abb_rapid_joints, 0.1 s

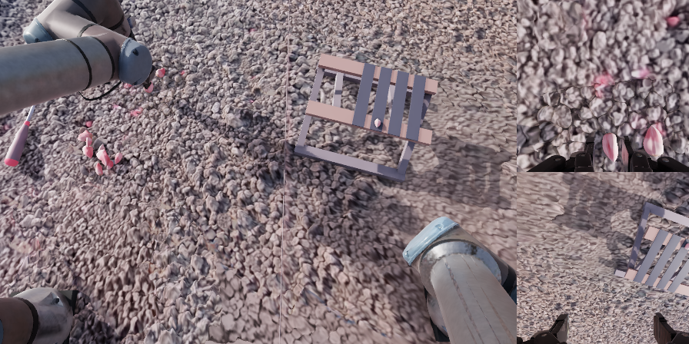R joints 44 -125 110 -94 -70 -42, 380 -539 418, 47 2 -88, -2 100 1, 88. L joints 61 -61 98 -126 -90 1, 608 294 52, 0 0 -100, 49 87 0, 31. Camera 66 -5 764, 34 -2 -94, -3 -100 1
T_ROB_R: MoveAbsJ [44.3,-125.0,109.5,-93.8,-69.6,-42.1], vmax, fine, tool0;
T_ROB_R: g_MoveTo 87.5;
T_ROB_L: MoveAbsJ [61.3,-61.3,97.6,-125.9,-89.8,1.1], vmax, fine, tool0;
T_ROB_L: g_MoveTo 31.4;

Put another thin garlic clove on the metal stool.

T_ROB_R: g_MoveTo 87.6;
T_ROB_L: MoveAbsJ [57.4,-73.9,113.7,-129.5,-89.8,4.0], vmax, fine, tool0;
